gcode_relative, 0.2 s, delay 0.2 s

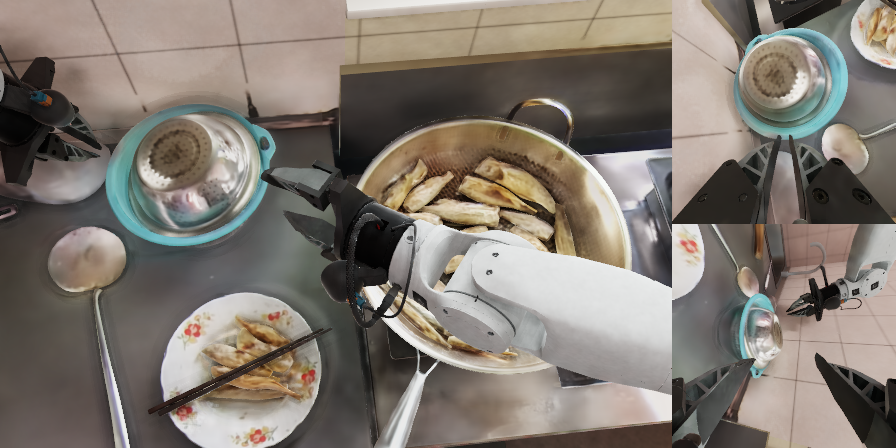R 445 76 196, 54 81 -22, 13 18 97, 82. L 542 318 159, 20 -36 -91, -96 14 -26, 16. Camera 113 21 801, 44 -1 -90, -2 -100 0

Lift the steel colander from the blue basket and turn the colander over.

T2 G91 G1 X6.3 Y-7.5 Z-19.8 A0.0 B0.0 C0.0 S0.0
